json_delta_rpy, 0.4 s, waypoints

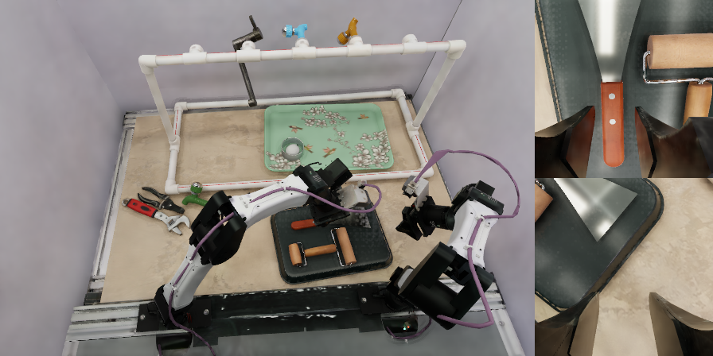R 186 -351 116, 49 50 -71, 71 -71 -1, 45. L 234 -138 74, 3 -43 -90, -100 -9 1, 37. Camera -155 42 971, 51 -2 -86, -7 -100 -2

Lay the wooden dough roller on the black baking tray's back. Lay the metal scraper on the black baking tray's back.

{"right": {"position": {"x": 0.0, "y": 0.1, "z": 0.0}, "rotation": {"roll": 0.0, "pitch": 0.1, "yaw": 0.0}, "grip": 0.51}, "left": {"position": {"x": -31.5, "y": 58.6, "z": 50.8}, "rotation": {"roll": -0.5, "pitch": -0.3, "yaw": 0.1}, "grip": 0.43}}
